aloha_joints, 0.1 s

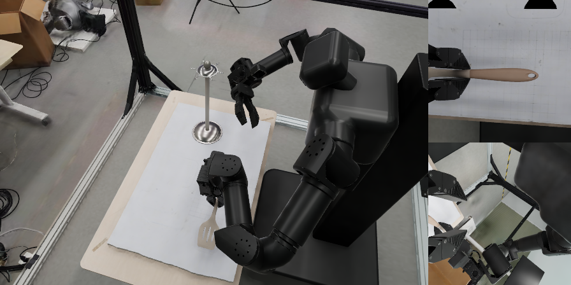R joints -29 -55 58 -91 -35 -57 72, 260 -61 273, -42 89 -17, 68 43 59, 52. L joints -46 60 -72 -132 -20 71 -80, 308 219 98, -6 -2 -100, -100 -2 6, 15. Camera 175 727 1202, 17 -57 -80, -96 -28 0
[-0.798, 1.054, -1.264, -2.307, -0.350, 1.240, -1.399, 0.14, -0.511, -0.954, 1.009, -1.581, -0.608, -0.993, 1.263, 0.49]

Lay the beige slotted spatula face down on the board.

[-0.842, 1.003, -1.394, -2.255, -0.440, 1.283, -1.425, 0.00, -0.511, -0.954, 1.009, -1.581, -0.608, -0.993, 1.263, 0.50]
